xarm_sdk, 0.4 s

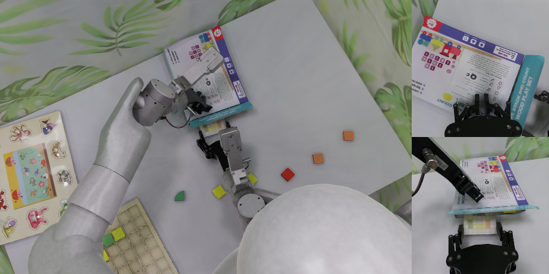R 379 -63 28, 89 -10 -44, -12 -99 0, 65. L 476 -65 51, 17 -49 -85, -95 -32 -1, 9. Camera 120 92 1124, 23 -11 -97, -44 -90 0
right.set_servo_cartesian([379.5, -63.1, 28.2, -179.8, -64.2, -6.9])
right.set_gripper_position(781)
left.set_servo_cartesian([476.3, -64.9, 50.6, -179.5, -31.3, -71.8])
left.set_gripper_position(105)

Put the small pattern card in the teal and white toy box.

right.set_servo_cartesian([390.8, -64.4, 26.0, -180.3, -64.9, -6.2])
right.set_gripper_position(747)
left.set_servo_cartesian([471.9, -59.6, 40.8, -180.1, -30.0, -71.2])
left.set_gripper_position(118)
